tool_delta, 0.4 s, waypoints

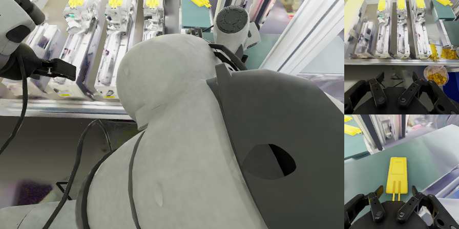R 249 499 544, 32 80 51, 85 -1 -53, 88. L -296 338 295, -2 89 46, 100 3 -1, 88. Camera 719, 2 88 48, 100 -2 0

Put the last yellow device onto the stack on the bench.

R499497505500500500466
